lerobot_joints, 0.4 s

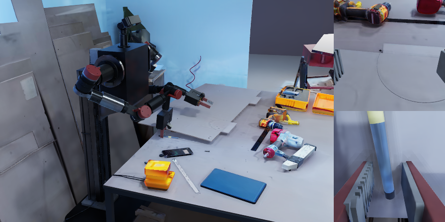R joints 144 -125 -146 -50 37 104 70, 184 104 16, -12 6 -99, -4 -100 -6, 21. L joints -50 -89 105 -141 28 33 -18, 394 409 134, 94 1 -34, 1 -100 -2, 70. Camera 862 -1675 862, -32 88 -34, 94 34 0
{"right_j1.pos": 143.8, "right_j2.pos": -124.8, "right_j3.pos": -145.7, "right_j4.pos": -49.9, "right_j5.pos": 37.5, "right_j6.pos": 103.8, "right_j7.pos": 70.5, "right_grip.pos": 30, "left_j1.pos": -49.8, "left_j2.pos": -89.3, "left_j3.pos": 105.0, "left_j4.pos": -141.1, "left_j5.pos": 27.8, "left_j6.pos": 33.3, "left_j7.pos": -18.1, "left_grip.pos": 100}

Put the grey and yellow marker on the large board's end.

{"right_j1.pos": 144.0, "right_j2.pos": -125.1, "right_j3.pos": -145.8, "right_j4.pos": -48.9, "right_j5.pos": 37.4, "right_j6.pos": 103.7, "right_j7.pos": 70.4, "right_grip.pos": 0, "left_j1.pos": -49.8, "left_j2.pos": -89.3, "left_j3.pos": 105.0, "left_j4.pos": -141.1, "left_j5.pos": 27.8, "left_j6.pos": 33.3, "left_j7.pos": -18.1, "left_grip.pos": 100}
